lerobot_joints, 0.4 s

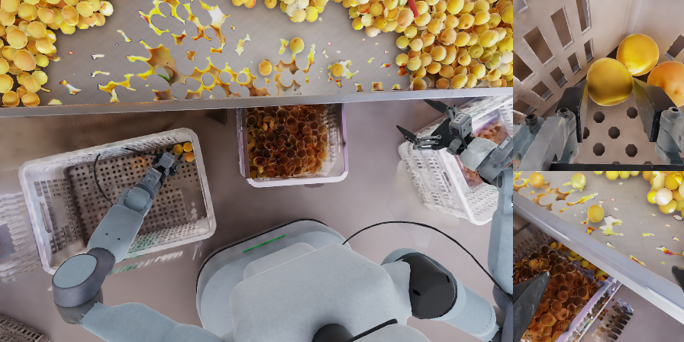R joints -133 51 109 123 51 -34 -51, 304 -447 531, 75 30 -59, 39 -92 3, 101. L joints 15 -46 84 -64 -63 -16 8, 449 177 31, 43 -56 -70, -79 -61 0, 36. Camera 348 91 1318, -6 -13 -99, -34 -93 15
{"right_j1.pos": -132.7, "right_j2.pos": 50.5, "right_j3.pos": 109.3, "right_j4.pos": 122.9, "right_j5.pos": 50.9, "right_j6.pos": -34.0, "right_j7.pos": -51.2, "right_grip.pos": 100, "left_j1.pos": 15.2, "left_j2.pos": -46.0, "left_j3.pos": 83.6, "left_j4.pos": -64.3, "left_j5.pos": -63.1, "left_j6.pos": -16.1, "left_j7.pos": 8.1, "left_grip.pos": 36}

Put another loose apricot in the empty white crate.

{"right_j1.pos": -132.7, "right_j2.pos": 50.5, "right_j3.pos": 109.3, "right_j4.pos": 122.9, "right_j5.pos": 50.9, "right_j6.pos": -34.0, "right_j7.pos": -51.2, "right_grip.pos": 100, "left_j1.pos": 15.2, "left_j2.pos": -46.0, "left_j3.pos": 83.6, "left_j4.pos": -64.6, "left_j5.pos": -62.8, "left_j6.pos": -15.7, "left_j7.pos": 7.5, "left_grip.pos": 51}
